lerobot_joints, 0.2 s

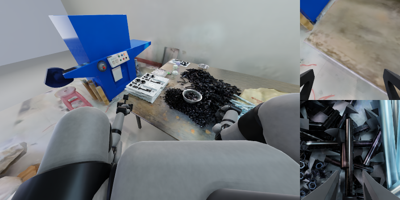R joints -12 11 46 -66 5 50 0, 470 -560 53, 37 -37 -85, -73 -69 -1, 30. L joints 5 15 1 -95 -1 37 0, 592 294 70, 75 15 -65, 0 -97 -23, 89. Torso joints 678. Base. Camera 65 60 693, 70 0 -72, -1 -100 0
{"right_j1.pos": -12.0, "right_j2.pos": 11.4, "right_j3.pos": 45.7, "right_j4.pos": -65.8, "right_j5.pos": 5.0, "right_j6.pos": 50.3, "right_j7.pos": 0.1, "right_grip.pos": 33, "left_j1.pos": 5.1, "left_j2.pos": 14.6, "left_j3.pos": 1.0, "left_j4.pos": -94.7, "left_j5.pos": -0.7, "left_j6.pos": 37.3, "left_j7.pos": -0.3, "left_grip.pos": 99, "t1.pos": 678.0, "forward.pos": 0.0, "left.pos": 0.0, "turn_left.pos": 0.0}

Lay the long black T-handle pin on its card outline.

{"right_j1.pos": -13.9, "right_j2.pos": 12.6, "right_j3.pos": 45.1, "right_j4.pos": -60.8, "right_j5.pos": 5.3, "right_j6.pos": 47.4, "right_j7.pos": 0.1, "right_grip.pos": 34, "left_j1.pos": 5.1, "left_j2.pos": 14.6, "left_j3.pos": 1.0, "left_j4.pos": -94.7, "left_j5.pos": -0.7, "left_j6.pos": 37.3, "left_j7.pos": -0.3, "left_grip.pos": 99, "t1.pos": 678.0, "forward.pos": 0.0, "left.pos": 0.0, "turn_left.pos": 0.0}
